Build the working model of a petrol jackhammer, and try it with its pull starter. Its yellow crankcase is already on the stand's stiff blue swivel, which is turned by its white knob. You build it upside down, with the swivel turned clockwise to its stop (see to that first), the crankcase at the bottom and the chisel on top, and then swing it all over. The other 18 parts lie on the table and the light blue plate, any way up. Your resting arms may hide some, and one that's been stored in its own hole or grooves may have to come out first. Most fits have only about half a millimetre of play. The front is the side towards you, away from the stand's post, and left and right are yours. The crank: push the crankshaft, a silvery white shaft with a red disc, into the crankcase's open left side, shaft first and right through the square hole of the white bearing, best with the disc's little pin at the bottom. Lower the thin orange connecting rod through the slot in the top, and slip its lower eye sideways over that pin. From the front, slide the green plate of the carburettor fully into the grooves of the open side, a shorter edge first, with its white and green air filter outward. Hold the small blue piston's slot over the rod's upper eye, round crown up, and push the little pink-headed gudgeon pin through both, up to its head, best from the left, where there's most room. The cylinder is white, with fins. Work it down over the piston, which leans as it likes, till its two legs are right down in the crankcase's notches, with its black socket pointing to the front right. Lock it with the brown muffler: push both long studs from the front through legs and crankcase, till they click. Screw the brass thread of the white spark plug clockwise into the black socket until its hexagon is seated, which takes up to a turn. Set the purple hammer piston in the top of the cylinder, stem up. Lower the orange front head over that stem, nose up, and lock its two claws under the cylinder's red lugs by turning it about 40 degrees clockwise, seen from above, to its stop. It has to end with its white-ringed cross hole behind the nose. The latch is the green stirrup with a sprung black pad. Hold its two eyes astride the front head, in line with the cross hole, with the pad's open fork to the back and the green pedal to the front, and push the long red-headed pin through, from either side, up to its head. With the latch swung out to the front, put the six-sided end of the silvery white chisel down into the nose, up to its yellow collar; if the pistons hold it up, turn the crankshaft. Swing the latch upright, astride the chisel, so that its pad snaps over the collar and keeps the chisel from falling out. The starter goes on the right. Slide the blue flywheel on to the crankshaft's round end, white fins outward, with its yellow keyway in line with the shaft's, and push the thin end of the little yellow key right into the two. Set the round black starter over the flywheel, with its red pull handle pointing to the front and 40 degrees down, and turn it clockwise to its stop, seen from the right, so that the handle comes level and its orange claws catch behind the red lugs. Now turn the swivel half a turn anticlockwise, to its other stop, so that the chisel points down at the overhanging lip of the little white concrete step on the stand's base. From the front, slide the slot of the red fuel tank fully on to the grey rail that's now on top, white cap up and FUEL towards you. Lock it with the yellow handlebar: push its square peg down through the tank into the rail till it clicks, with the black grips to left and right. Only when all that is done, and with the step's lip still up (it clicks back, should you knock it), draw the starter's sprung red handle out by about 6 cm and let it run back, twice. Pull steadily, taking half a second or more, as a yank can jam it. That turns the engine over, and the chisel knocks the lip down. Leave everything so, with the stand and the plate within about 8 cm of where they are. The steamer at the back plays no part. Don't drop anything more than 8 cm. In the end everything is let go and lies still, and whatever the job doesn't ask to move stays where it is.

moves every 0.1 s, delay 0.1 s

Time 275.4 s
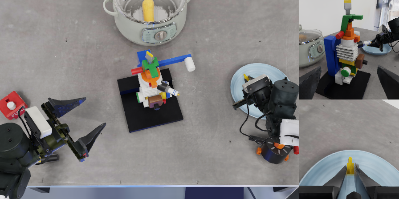C566 R574708361479549585586468540009 L468664316578513561562498422080

R453473510527469481491
R454473506529470481491
R454474502530471482491
R455474496531471482491
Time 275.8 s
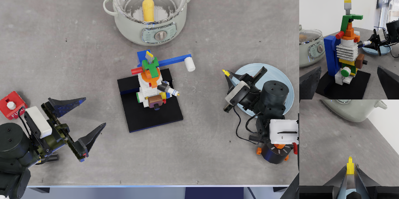C566 R558704363456534583558439555009 L468664316578513561562498422080

R455475492532472482491
R457477488533474483491
R458478485534475484491
R460478481535475485491
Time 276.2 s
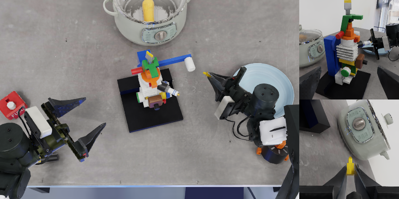C566 R542699359433517572522412541009 L468664316578513561562498422080

R460479478536476485491
R461482475535478487491
R462484474534480488491
R469487481524487493491
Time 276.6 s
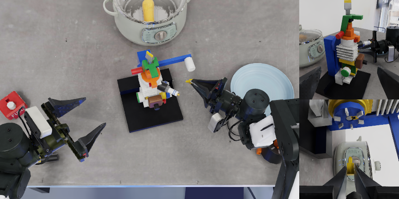C566 R530697352418506557501401513009 L468664316578513561562498422080

R474489488514494497491
R485491495507498500491
R494492499505500501491
R499492501504500501491
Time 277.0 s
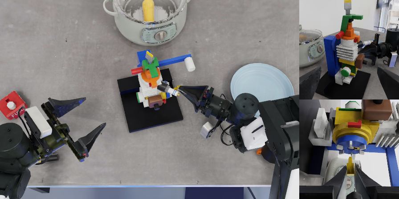C566 R522696347414503550496400500009 L468664316578513561562498422080

R499492501504500501491
R498492501504499501491
R498492501504499501491
R499493500
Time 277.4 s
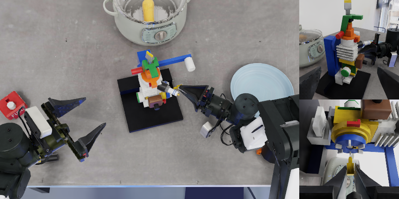C566 R522694347414501550497400497009 L468664316578513561562498422080

R499496500
R499497500
R499498500
hold
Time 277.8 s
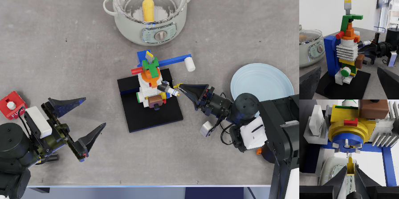C566 R522694348414501551497400496009 L468664316578513561562498422080

hold
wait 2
R497500499
R494500498499498500491
R492500498
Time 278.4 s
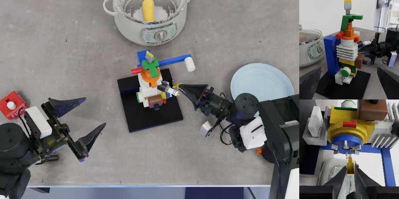C566 R521694347413500550497400496009 L468664316578513561562498422080

R493501499499498501491
R495502500
R498502500
hold
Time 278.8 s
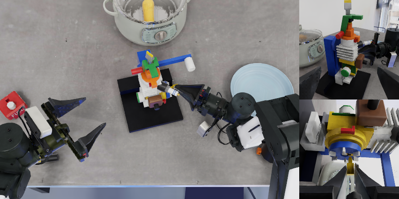C566 R518693347412500547498400496009 L468664316578513561562498422080

hold
R500502501
R500502501
hold
hold
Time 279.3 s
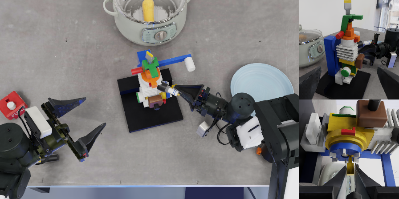C566 R518694347412500547498400496009 L468664316578513561562498422080

hold
R500500500500498500491
R500500500500496500491
R499501499
R498502499
R497501499
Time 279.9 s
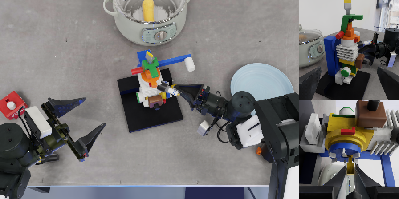C566 R518693347411499545499400496009 L468664316578513561562498422080

R496501499
R497501499
R499500500
hold
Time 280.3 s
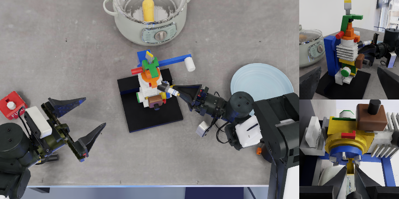C566 R517694346410500544499400496009 L468664316578513561562498422080

hold
R497501499
R494500499
R492500498
R495500499
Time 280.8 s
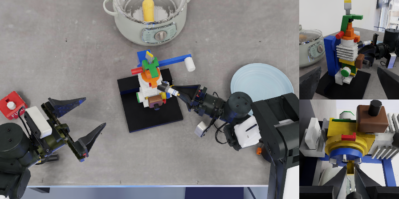C566 R516694346411500545499400497009 L468664316578513561562498422080

R497500499
R497500498
R497500498
R497500498
R500500500
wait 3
R500500500500500500514
R500500500500500500505
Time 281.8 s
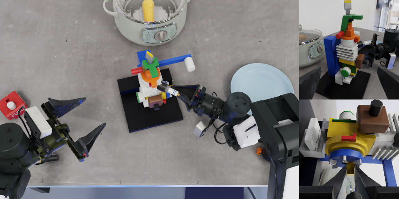C566 R515694346411500545498400497011 L468664316578513561562498422080

hold
hold
R506501501
R509501502
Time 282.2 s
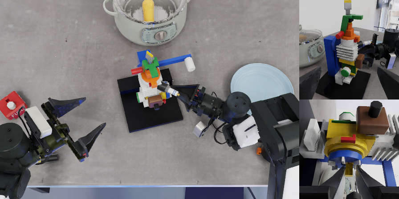C566 R515694346410500544499400497014 L468664316578513561562498422080

R510500502
R509500502
R509500502
R507499502
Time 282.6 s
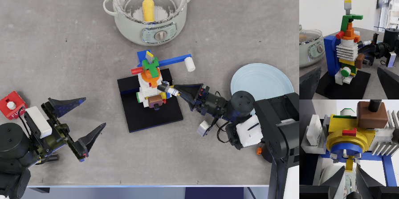C566 R518694347410500545498400497014 L468664316578513561562498422080

R504499503
R501500505
R501500504
R501501502
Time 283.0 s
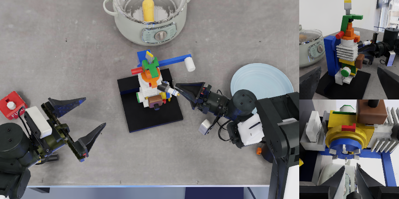C566 R519693348410500544498400496014 L468664316578513561562498422080

R502501501
R502501501
R502501501
R502501501
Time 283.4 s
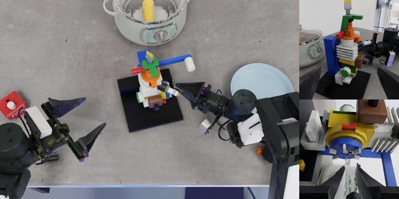C566 R519694348410500544498400496014 L468664316578513561562498422080

hold
hold
hold
R500500501500501500486
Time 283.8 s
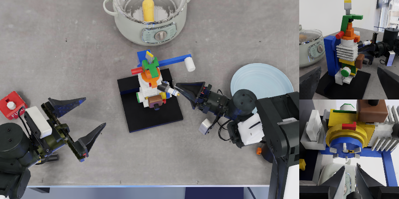C566 R519694348411500545499400496014 L468664316578513561562498422080

R500500501500500500486
R497500500
R494500499
R491500499500501500500
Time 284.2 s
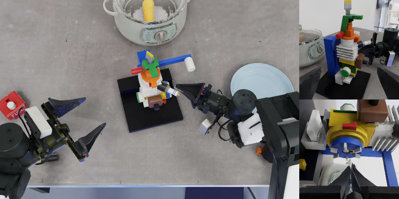C566 R519694348410500544499400497000 L468664316578513561562498422080

R493500499
R496500500
hold
hold
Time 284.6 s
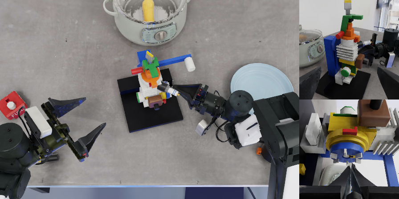C566 R517694348411500545499400497000 L468664316578513561562498422080

hold
R510500503495502502525
R521500505490503503525
R518501503479507508518
R506502497471510512500
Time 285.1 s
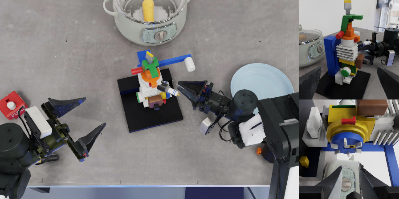C566 R522694349413502550503400509024 L468664316578513561562498422080

R498506494466513515500
R497507494465515516500
R498509495465516517500
R499509495466517517500
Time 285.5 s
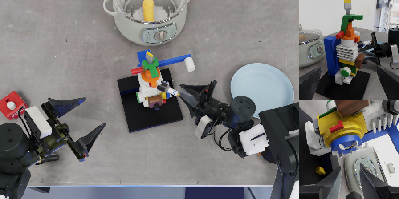C566 R521697346421510560521412543024 L468664316578513561562498422080

R500511495467518518500
R500511495468519518500
R500511496470521520500
R499509496471522520500
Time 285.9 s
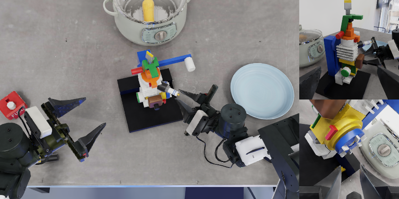C566 R521702343434524572553447566024 L468664316578513561562498422080

R500509497473524521500
R500507498475525522500
R499512502478527523500
R497514507480527523500
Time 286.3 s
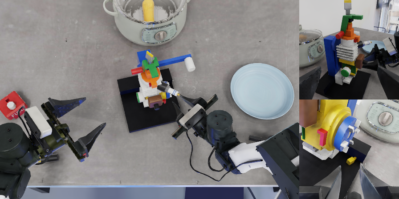C566 R520706342450535579580484557024 L468664316578513561562498422080

R494516516488518516500
R492516523495509508500
R494508516500503503500
R497497508502501502500
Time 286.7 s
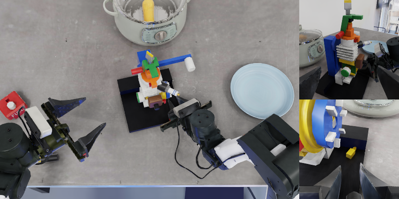C566 R517714347459540582590501545024 L468664316578513561562498422080

R499492504503500502500
R499493504503500501500
R499493504503500501500
R499494503
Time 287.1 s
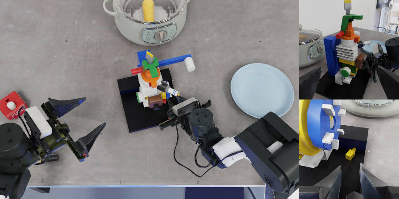C566 R517713347459539582590501544024 L468664316578513561562498422080

R500496502
R500498501
hold
hold
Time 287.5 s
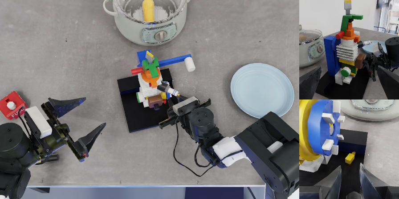C566 R517712348459537583590501544024 L468664316578513561562498422080

hold
R497504507
R495506512500501499500
R496506511
R496506509
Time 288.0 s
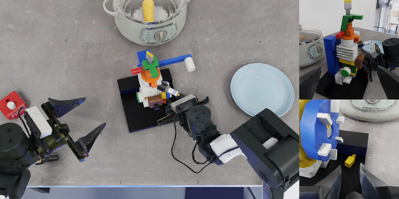C566 R516713351459537583590501544024 L468664316578513561562498422080

R497507508
R498506507
R498506506
R498506505
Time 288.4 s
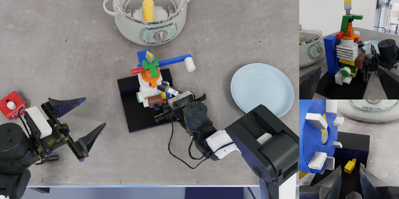C566 R514715354459537584590501543024 L468664316578513561562498422080

R501504503
R503502502
R505502501
R506502501
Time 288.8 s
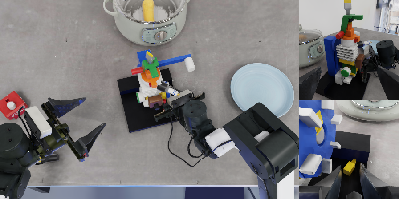C566 R514716355459537583590501544024 L468664316578513561562498422080

R505502501
R503502499
R501502498
R501502499
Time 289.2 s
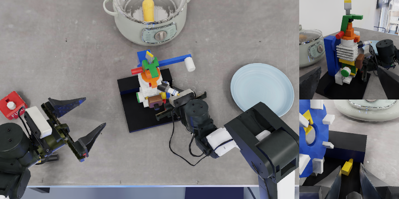C566 R515716356459537584590501543024 L468664316578513561562498422080

R500502499
R500502499
R501502499
R501502499
R500502499
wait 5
R501501499499500499495
R501501498499500499495
R501501498499500500493
R501501499500500500495
R501501499500500500494
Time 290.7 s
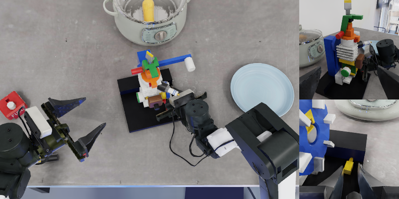C566 R515716355459538583590501544016 L468664316578513561562498422080

R501501499
R501501499500501500495
hold
R501501500500501500488
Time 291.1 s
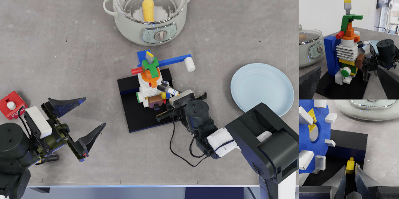C566 R515716355459537583590501544011 L468664316578513561562498422080

R502501500500501500489
R501501500500500500490
R501501500500500500490
R501501500500500500490
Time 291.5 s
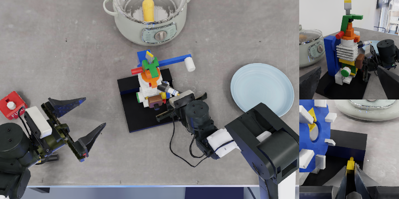C566 R515716355459537584590500543010 L468664316578513561562498422080

hold
hold
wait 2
R500501500499500500514
R500501500499500500505
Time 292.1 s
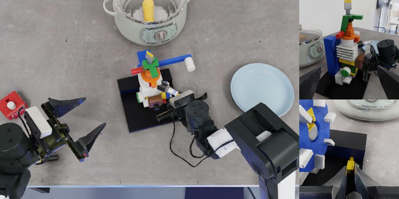C566 R516716355460537584590501543011 L468664316578513561562498422080

R501501500
R500499500
R500499500500499500485
R500499500500500500485
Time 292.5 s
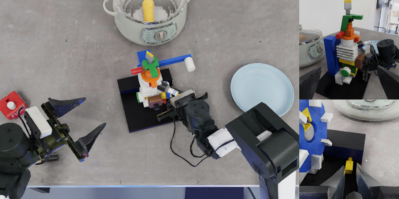C566 R516716355459537584590501543012 L468664316578513561562498422080

R501500500500500500491
R501500500500500500491
R501500500500500499491
hold
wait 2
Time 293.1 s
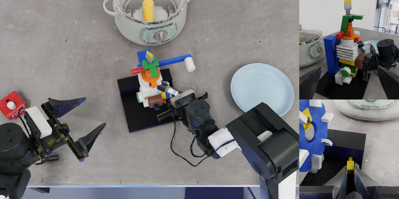C566 R516716355459537583590501544009 L468664316578513561562498422080

hold
R506492489
R512485477
R512477475504491496491
R508469482510482493491
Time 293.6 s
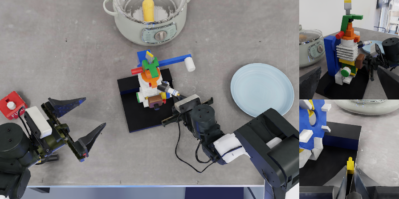C566 R521715349461541582590498544009 L468664316578513561562498422080

R503468494517473490491
R499472501521469487491
R497473504525467486491
R496470505528467487491
